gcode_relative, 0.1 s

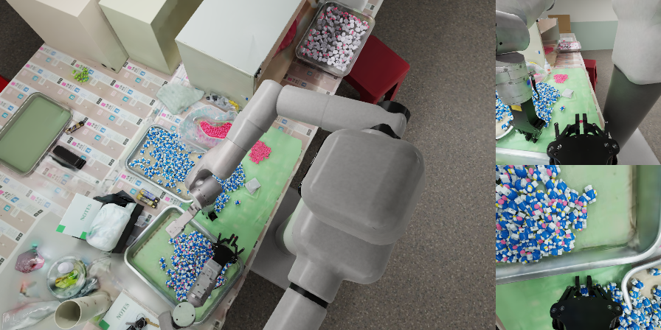R 347 129 12, 5 16 -98, 94 -33 0, 15. L 211 161 121, -5 -96 -28, -100 5 0, 6. Camera 147 189 1106, 14 -26 -96, -88 -48 0

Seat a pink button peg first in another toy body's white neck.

T1 G91 G1 X-0.1 Y0.4 Z0.3 A0.0 B0.0 C0.0 S14.8
T2 G91 G1 X0.0 Y0.0 Z0.0 A0.0 B0.0 C0.0 S2.4
